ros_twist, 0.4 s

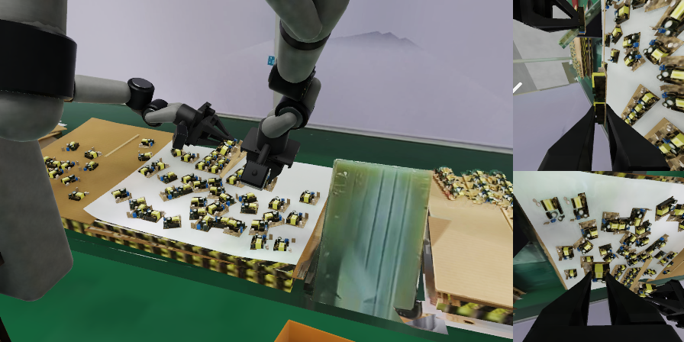R 336 -298 120, 26 20 -94, 0 98 21, 23. L 464 -166 126, 4 -90 -43, -2 43 -90, 16. Camera -343 -499 522, 83 27 -48, 31 -95 0

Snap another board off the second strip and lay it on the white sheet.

right_twist: {linear: {x: -0.024, y: -0.102, z: -0.083}, angular: {x: -0.28, y: -0.01, z: -0.06}}
right_gripper: {position: 0.000}
left_twist: {linear: {x: 0.000, y: 0.000, z: 0.000}, angular: {x: 0.00, y: 0.00, z: 0.00}}
left_gripper: {position: 0.000}
